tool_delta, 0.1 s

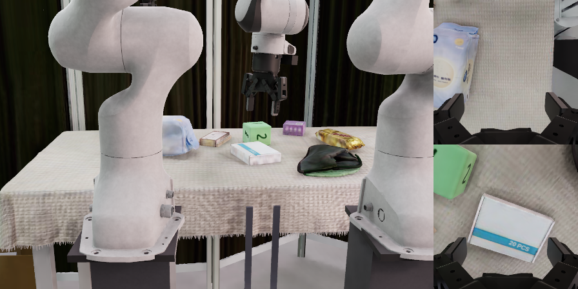R 126 248 1275, -7 100 -7, 67 -1 -74, 85. L -158 68 1150, 2 100 1, 3 1 -100, 85. Camera 375, 0 26 97, 100 0 0

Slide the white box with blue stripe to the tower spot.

R499492504500500498500
